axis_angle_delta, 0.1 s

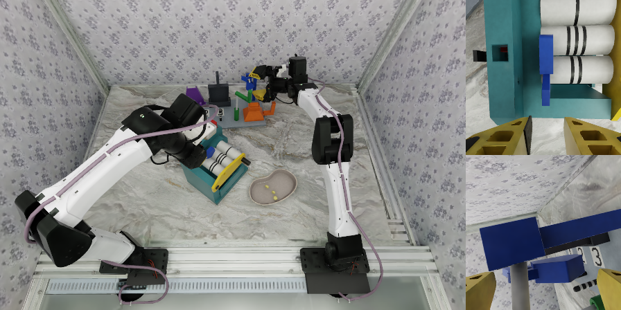R 628 -81 138, 39 87 -29, -22 -22 -95, 74. L 253 110 227, 29 -19 -94, -63 -78 -3, 23. Camera -112 -3 855, 50 1 -86, 0 -100 -1

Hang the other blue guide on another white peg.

right position: -0.8 -1.4 1.7; rotation: 0.30 -0.88 0.37 0.3; gripper: 7.4
left position: 0.7 -0.4 -1.0; rotation: -1.00 -0.08 0.00 1.0; gripper: 2.2
